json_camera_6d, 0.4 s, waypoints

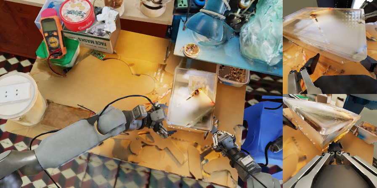R 273 123 977, -38 -61 70, 83 -55 -3, 0. L 130 104 993, 76 5 65, 26 89 -37, 100. Camera 992, 0 -38 -93
{"right": {"position": [0.273, 0.123, 0.977], "rotation": [-0.405, -0.573, -0.712, 0.833, -0.552, -0.029], "gripper": 0.000}, "left": {"position": [0.130, 0.104, 0.993], "rotation": [0.595, -0.447, -0.668, 0.256, 0.893, -0.370], "gripper": 0.100}}

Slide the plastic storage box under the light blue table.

{"right": {"position": [0.271, 0.123, 0.975], "rotation": [-0.391, -0.581, -0.714, 0.844, -0.535, -0.028], "gripper": 0.000}, "left": {"position": [0.127, 0.094, 0.987], "rotation": [0.593, -0.416, -0.689, 0.207, 0.906, -0.369], "gripper": 0.100}}
